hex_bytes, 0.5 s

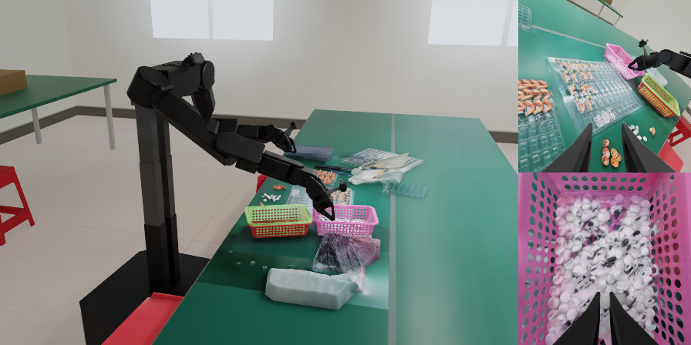R 266 769 1634, 50 86 -6, -9 -2 -100, 9. L 150 665 2121, 48 25 -84, -64 -55 -54, 29. Camera 815, 0 34 94, 100 0 0

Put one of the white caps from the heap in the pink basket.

7FE8047FE800800800F3B800800800800800800B3F
